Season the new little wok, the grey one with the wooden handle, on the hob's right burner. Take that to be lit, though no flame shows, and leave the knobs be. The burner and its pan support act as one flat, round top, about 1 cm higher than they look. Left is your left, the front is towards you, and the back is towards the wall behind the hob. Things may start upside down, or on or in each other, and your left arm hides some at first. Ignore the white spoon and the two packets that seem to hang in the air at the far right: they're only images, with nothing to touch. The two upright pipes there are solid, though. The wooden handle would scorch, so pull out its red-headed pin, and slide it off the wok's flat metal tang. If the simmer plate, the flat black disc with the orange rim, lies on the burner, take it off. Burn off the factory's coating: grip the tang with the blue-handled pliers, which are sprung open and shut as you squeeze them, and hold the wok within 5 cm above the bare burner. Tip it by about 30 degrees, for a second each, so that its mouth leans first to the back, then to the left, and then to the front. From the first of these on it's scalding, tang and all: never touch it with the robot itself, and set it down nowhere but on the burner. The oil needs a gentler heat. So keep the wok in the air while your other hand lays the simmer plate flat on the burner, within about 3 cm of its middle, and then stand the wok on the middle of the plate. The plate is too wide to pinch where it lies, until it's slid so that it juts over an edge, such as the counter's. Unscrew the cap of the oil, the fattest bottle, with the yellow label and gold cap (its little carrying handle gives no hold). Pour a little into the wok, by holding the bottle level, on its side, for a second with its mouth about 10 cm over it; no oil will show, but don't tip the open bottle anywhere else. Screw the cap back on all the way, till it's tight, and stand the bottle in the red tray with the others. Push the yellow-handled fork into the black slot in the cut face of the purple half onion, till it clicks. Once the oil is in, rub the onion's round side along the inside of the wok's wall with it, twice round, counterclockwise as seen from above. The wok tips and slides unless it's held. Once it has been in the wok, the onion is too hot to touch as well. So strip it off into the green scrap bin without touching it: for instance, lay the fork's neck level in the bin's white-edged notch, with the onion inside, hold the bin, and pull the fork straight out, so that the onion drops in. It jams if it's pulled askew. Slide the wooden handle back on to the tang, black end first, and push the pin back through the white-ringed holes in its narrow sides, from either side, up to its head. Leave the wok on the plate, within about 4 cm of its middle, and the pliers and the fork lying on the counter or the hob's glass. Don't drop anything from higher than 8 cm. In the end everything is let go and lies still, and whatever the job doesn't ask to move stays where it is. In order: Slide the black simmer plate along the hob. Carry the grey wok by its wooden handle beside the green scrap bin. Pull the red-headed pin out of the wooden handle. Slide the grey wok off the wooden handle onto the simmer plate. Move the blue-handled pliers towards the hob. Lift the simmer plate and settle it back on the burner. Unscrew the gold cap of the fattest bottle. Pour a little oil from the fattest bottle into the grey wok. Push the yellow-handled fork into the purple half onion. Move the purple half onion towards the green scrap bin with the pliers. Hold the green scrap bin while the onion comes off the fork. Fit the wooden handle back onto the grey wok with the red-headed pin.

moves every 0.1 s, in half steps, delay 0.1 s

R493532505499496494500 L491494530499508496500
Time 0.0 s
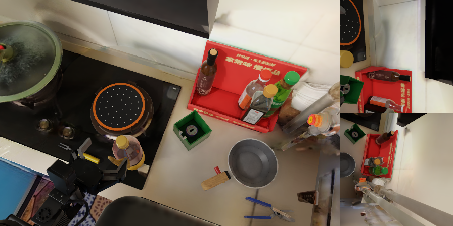C568 R571557282511581557599498483107e546505175 L458656293546529584588497453107e399611174

R484562513500494486500 L482486562497518492500
R472600515496490478500e525502502 L473478600497524494500e421560607
R469614518496488476500e539500513 L471478621497526494500e416566635
R458628516495484481500 L482502629495520505460
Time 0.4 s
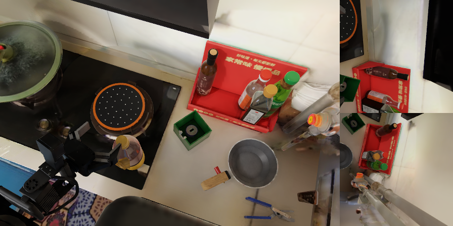C568 R569570286519579558598486487107e547505177 L455655305558530575581488442107e391619186

R460628515494486479500 L488526630488508514460
R459630509495490481500e530494568 L505544621483500521460
R456630504495492485500e546498585 L512554616482496525460
R445630498495492495460 L523560608478496526460
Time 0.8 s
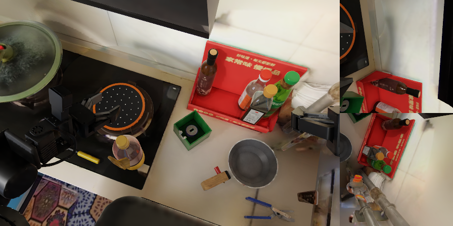C568 R562594290526576560596472494107e552504187 L453664328557546568580490441062e384631216

R444628492494496499460 L523562610477494528460
R444626481494500503461e538522625 L527560609474492527460
R441626476495502507481e553540639 L529562607470492528473
R432628471495504517494 L533564606466490526489
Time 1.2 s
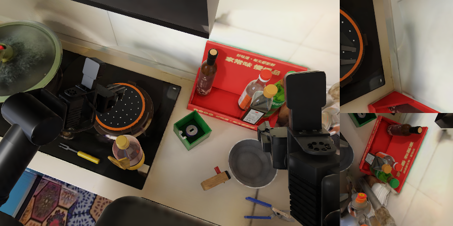C568 R552616290527575560595470494064e557506209 L455681347540571558585495447006e392638246

R431626467493508517500 L538562603464488527500
R438628462491518518500e525606664 L537544583471490521500
R440628460491524520500e529636663 L534528565480492516500
R444634457486534527500 L517512538491496508500
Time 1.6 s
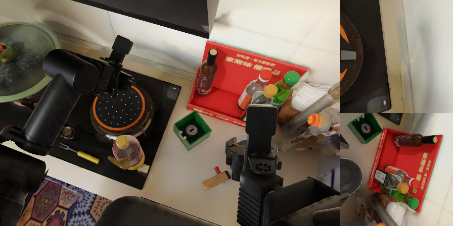C568 R540639287524578558597482484061e562522239 L460695363522588542589500455000e411637273

R448634456484542525500 L513500514e504482524
R459622463484552525500 L503496504e488488510
R462616460482556525500e540684554 L492500501
R471604464482560525500e551678526 L496500503
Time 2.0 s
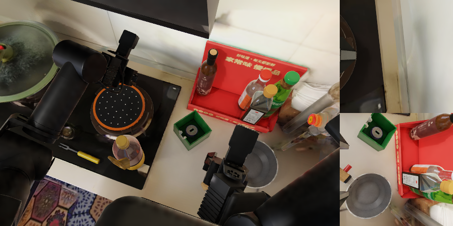C568 R532662281527586544589495454061e565554261 L462696366520590540590500456000e415634279

R478600465480560526500
R478594469482560524500
R481590471483562521500
R483574475485550519500e528628465 Le487490506
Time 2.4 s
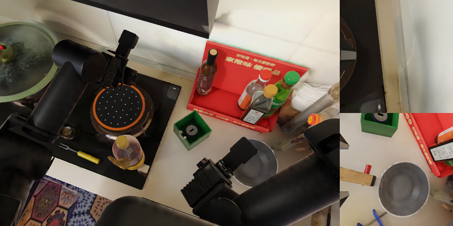C568 R528680276527594522562501421061e573584262 L462696367519590540590500456000e414634279

R486558478486538515500e528604461 Le485488507
R493534485493522507500 L492500501
R495514493497508505500
hold
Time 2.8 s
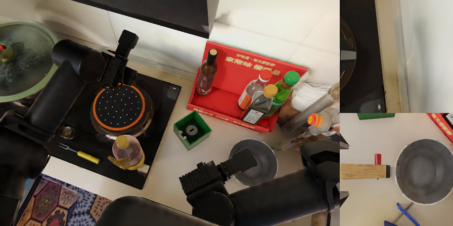C568 R526690272523597510543499410061e577601257 L462696367520590540590500456000e413633280

hold
hold
hold
R506520501 L498514500
R511540502 L496528501500498500500
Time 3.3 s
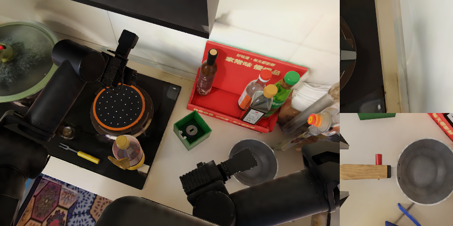C568 R526691273522597510543500410061e577602256 L462696367520589540590500456000e413633280

R514554500 L491538497498496500500
R514554498 L493540497498496500500
R514552498500500498500e507548470 L497532492
R512548498e507548470 L496524489
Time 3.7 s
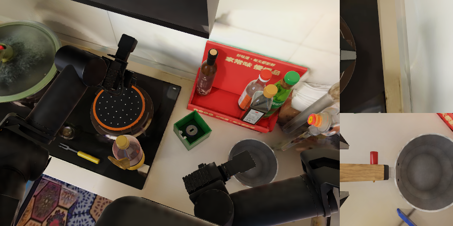C568 R528700274522597511543501410061e578607253 L460702367519590540591500458000e413633279

R508534490498502498460 L490512479
R501510496500502500460 L485506470
R500500500500500500460 L479504461
R500500500500500500469 L477506459
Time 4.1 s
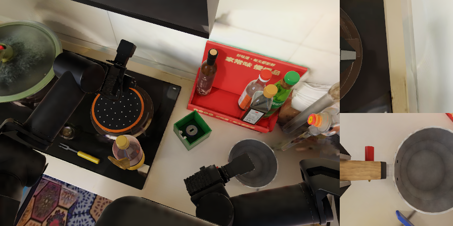C568 R530705273523597510542500409030e579612250 L459703363519589541590500457000e410635276

R500472500500500500471 L479506461
R500444500500498500471e513474506 L480506465
R502446487502480500471e525462504 L488478478
R504464475502462502490 L494448491
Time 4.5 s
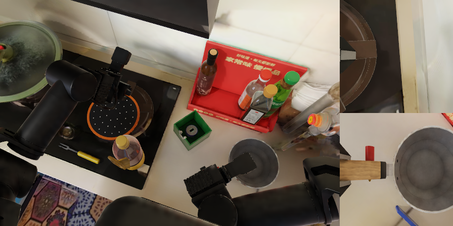C568 R529699272522597510545499411030e581609251 L456703356519590540590500457000e405637270

R508490456500450500490 L515422483505504491500e471488495
R509500458502448498490 L530416464507508484500e456488479
R512506451502446498490 L529422436507514483500
R512506451502446498490 L538424418508518476500
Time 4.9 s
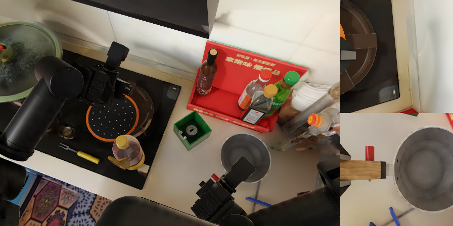C568 R529697264516597518573500432030e585601251 L460688350527587541588494453000e400635267

R517504448500446498490 L543428409506520475500
R517504448500446498490 L544432405504522475500e443480451
R521502446502446498490 L548438404500524478534e445472465
R522502441502446498490 L547448400497528480534
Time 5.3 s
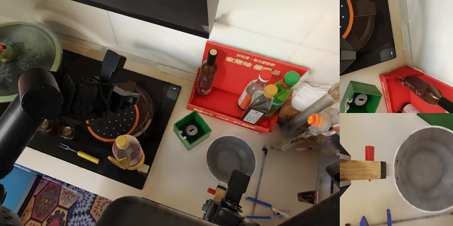C568 R531699253508597523594501465030e587594253 L471672332549578538578480440003e390634258

R525500437499446496490 L555458397491532481527
R527498436499446496490e503474504 L557462397487532482509
R525498445500446498490e510474498 L561472394483536485500e488482512
R524498453500448498490 L562480392481540485500e492480526
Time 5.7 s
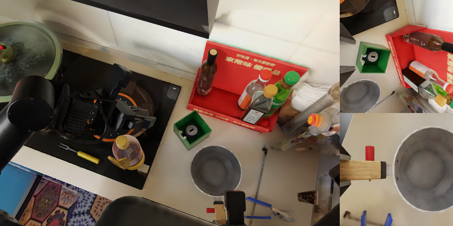C568 R534699240498597525600501504030e585587255 L482663311567572519558465427033e386631255

R515496481500448498490 L560496392482534489500
R506494501502448498490e494452509 L562506392484526491500
R496492537504446499490e493440505 L562526390488514490500
R490490559502448500490 L558540392492502489500e510532441
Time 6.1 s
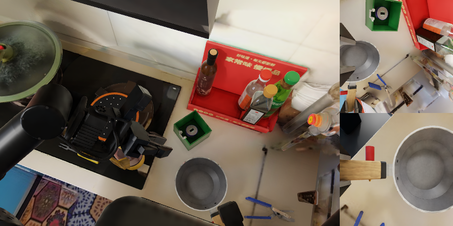C568 R536698235490597521591501541030e583580257 L494663290574567496539452421033e387632255

R482486584506448499490 L550562392495486493500e501532402
R479486591506446499490e466434512 L540580393497476496500
R483498578506458499490e490466500 L536590392497468496500
R483506566506472501490 L532596395498464498500
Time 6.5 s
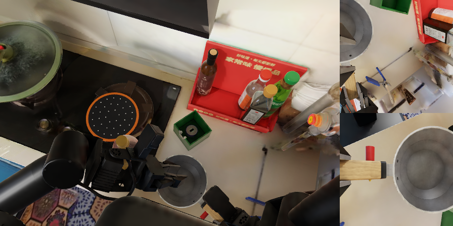C568 R533697248483597516570501572030e576568260 L504676273576564507547452426033e388637237

R489520532502484502490 L530596393498462498500
R495528515502492502490e521534494 L529598397500462498500
R496532503e540546485 L523582411498470498500
R494532501 L520564427496476501500
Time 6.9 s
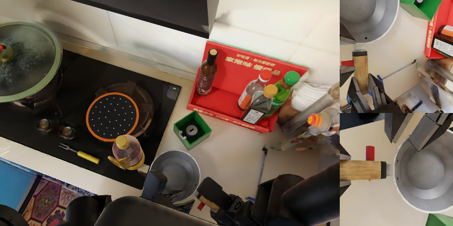C568 R532702254481597515561499579030e577570260 L509694258572562530565454439033e392638212

R492518503 L510532466498488500500
R496506501e509510494 L505512483
Re509504494
hold
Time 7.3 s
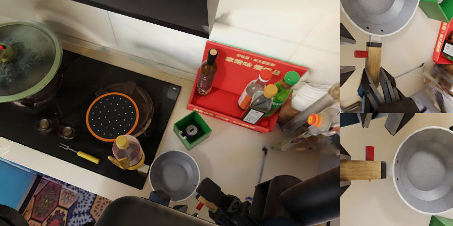C568 R531705254480597516562500579030e580575259 L511700251570563535569454444033e396637204

hold
hold
L511510506
L520520511
L527524516
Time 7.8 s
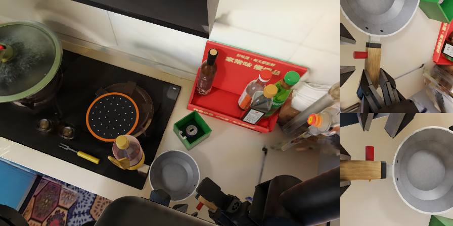C568 R531705254480597516562500579030e581575259 L512701252570563535569454445033e397638204

L529526515
L527524516
L527522514500500502500
L516512509500500502467
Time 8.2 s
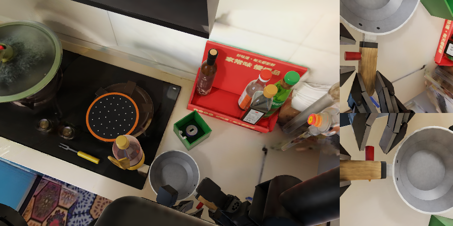C568 R531705254480597516562500579030e581575259 L517707254570563535569454445033e403642206

L509502503500502500467
L502500500500502500477
L502500498500500500487
L500500498500500500487
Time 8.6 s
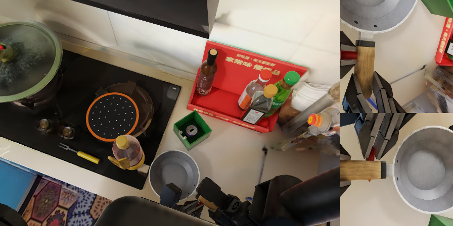C568 R531705254480597516562500579030e581575259 L518707255570563535569454444015e404643206

L500500498500500500487
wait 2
L489500482
L476500468
L466502455
L465502453
L454498459503506504490
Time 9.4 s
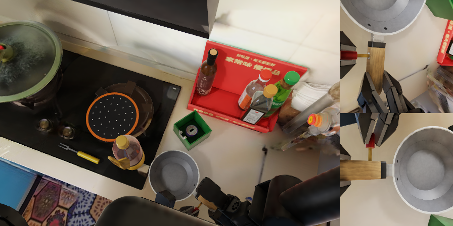C568 R531705255480597516562500579030e581575259 L514707250570563535569454445014e400640204

L443496467505512505490
L414490483510522508490
L391486491513530514490
L376490510518532521490
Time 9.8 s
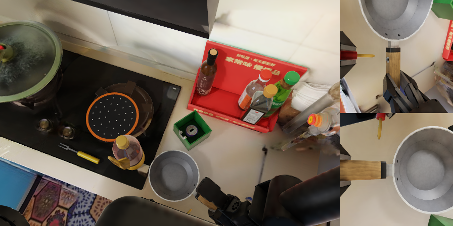C568 R531705255480597516562500579030e581575259 L501706245571564530564459435014e388632207

L378496520519532525490
L384506543522528531490
L392514558522526535490e452444563
L408518563522522533490e468460550
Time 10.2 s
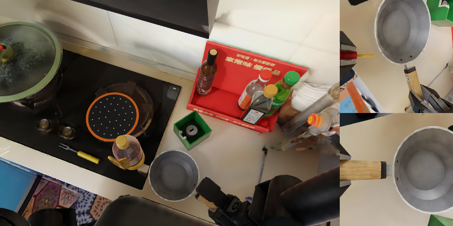C568 R531705255480597516562500579030e581575259 L477706251564573526555480419015e372619221

L419520559521518529490
L450532537514510520490
L473544519506506511490
L493548505
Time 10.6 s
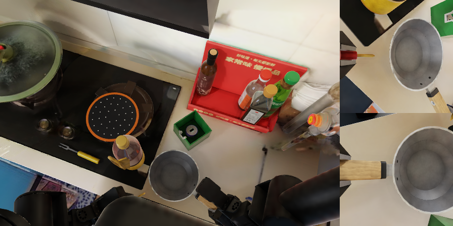C568 R531705255480597516562500579030e581575259 L464711260553580528548499412015e368615228

L499546504
L502526502500498500522
L502508502500498500522
L502500502502500500518
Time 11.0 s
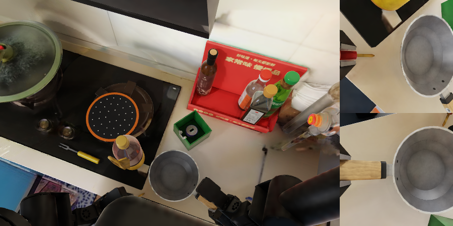C568 R531705255480597516562500579030e581575259 L463718261553580528548500412023e371619227

L500500500502500500505
hold
hold
hold
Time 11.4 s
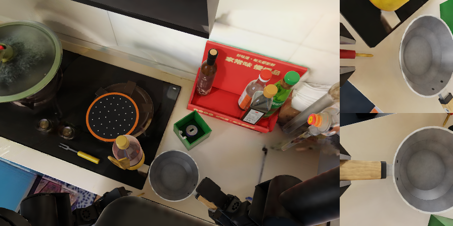C568 R531705255480597516562500579030e581575259 L463718261553580529548500412034e370618227

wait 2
L502474500
L502446500
L509442505490484492500
L514456508481468487500
L520474511476456482500
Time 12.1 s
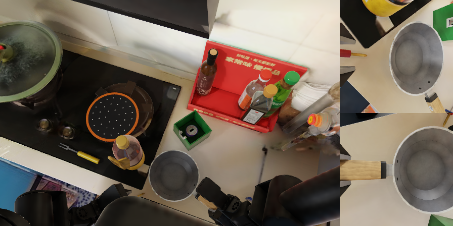C568 R531705255480597516562500579030e581575259 L465710261553580530555495416034e369615226

L524484512474450480500e524524429
L523492514472446481500e535530421
L523492514472446479500
L525492514474448480500
